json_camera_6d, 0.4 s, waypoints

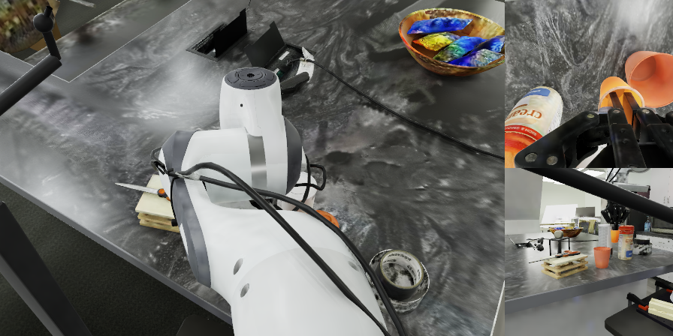R -4 108 844, 0 68 74, -80 -44 40, 8. Camera 856, 1 -67 -74
{"arm": {"position": [-0.004, 0.108, 0.844], "rotation": [-0.598, 0.590, -0.542, -0.801, -0.443, 0.402], "gripper": 0.008}}

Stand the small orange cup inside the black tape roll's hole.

{"arm": {"position": [0.041, 0.135, 0.808], "rotation": [-0.596, 0.589, -0.545, -0.803, -0.445, 0.397], "gripper": 0.021}}
